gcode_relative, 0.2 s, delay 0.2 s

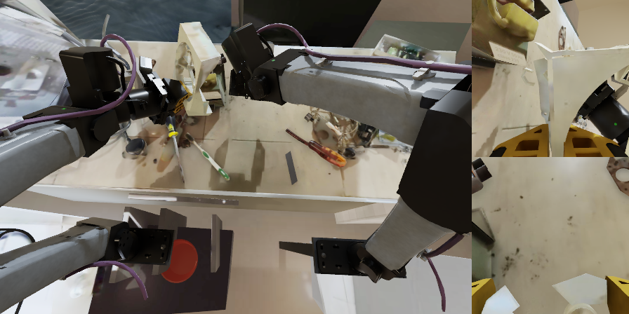R 423 -14 101, 67 0 -74, -4 -100 -4, 76. L 334 150 161, 61 -66 -45, 17 -44 88, 5. Camera 28 18 540, 37 2 -93, 5 -100 0

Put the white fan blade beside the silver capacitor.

T1 G91 G1 X21.2 Y9.0 Z3.9 A-0.1 B-0.8 C7.3 S71.1
T2 G91 G1 X0.0 Y0.0 Z0.0 A0.0 B0.0 C0.0 S0.0
